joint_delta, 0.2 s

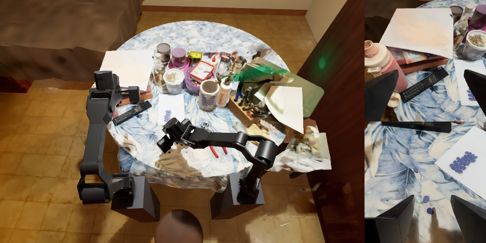R joints 59 95 54 -6 12 12, 250 78 78, 52 46 -72, 67 -74 2, 47. L joints 1 69 74 -43 -1 0, 353 277 281, 78 3 -63, 3 -100 -1, 86. Camera -195 31 940, 51 -2 -86, -3 -100 0

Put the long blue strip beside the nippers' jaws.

R488510519496494496499 L500500500500500500501
